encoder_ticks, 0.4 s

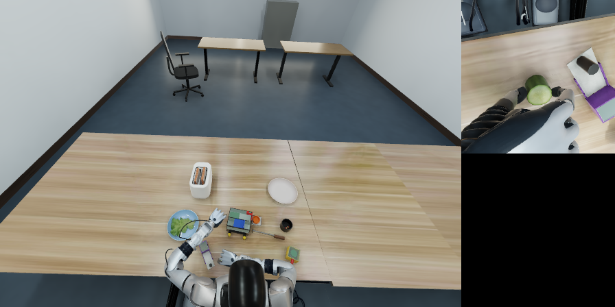R joints -36 -30 82 -10 -73 4 7, 164 76 24, 16 19 -97, 9 97 21, 31, tips 7 76 135, 8 121 135, -5 80 89, -20 82 88, -33 86 82. L joints -34 57 -35 -10 37 0 -21, 344 106 150, 21 -15 -96, 80 -54 26, 30, tips -5 78 132, -6 122 132, 7 81 87, 20 83 85, 34 87 79. Camera -50 65 1147, 68 1 -74, 6 -100 3
1640,1709,2982,1940,1223,2096,2130,31,7,76,135,8,121,135,-5,80,89,-20,82,88,-33,86,82,1661,2696,1653,1936,2467,2043,1812,30,-5,78,132,-6,122,132,7,81,87,20,83,85,34,87,79

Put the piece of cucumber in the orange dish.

1604,1649,2942,1823,1273,2088,2208,15,7,76,135,8,121,135,-5,80,89,-20,82,88,-33,86,82,1661,2696,1653,1936,2467,2043,1812,33,-4,78,132,-6,121,132,7,81,87,20,83,85,34,87,79
